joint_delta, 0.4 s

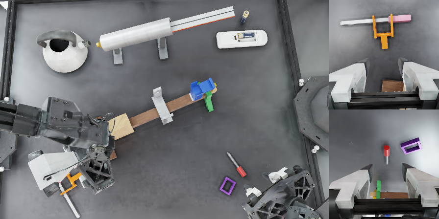R joints 48 5 34 -26 63 -55, -167 -222 71, 37 22 -90, -49 87 1, 46. L joints -10 13 23 -16 75 150, -106 189 71, -20 37 -91, 89 46 0, 46. Camera -164 -5 782, 26 -2 -97, -7 -100 0

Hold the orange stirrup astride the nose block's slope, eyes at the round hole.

R500500500500500500499 L460533562509409448482
